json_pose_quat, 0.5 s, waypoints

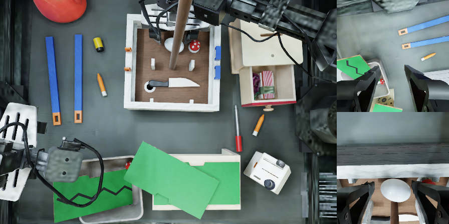R 205 -25 71, -13 1 -99, -5 -100 0, 60. L -50 243 208, 0 0 -100, 98 -17 0, 42. Camera -2 3 701, 3 -3 -100, 0 -100 3
{"right": {"position": [0.205, -0.025, 0.071], "rotation": [0.002, -0.998, 0.024, 0.063], "gripper": 0.060}, "left": {"position": [-0.050, 0.243, 0.208], "rotation": [0.003, -0.766, -0.643, 0.000], "gripper": 0.042}}

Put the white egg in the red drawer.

{"right": {"position": [0.205, -0.027, 0.062], "rotation": [0.001, -0.998, 0.021, 0.064]}, "left": {"rotation": [0.003, -0.766, -0.642, 0.000]}}
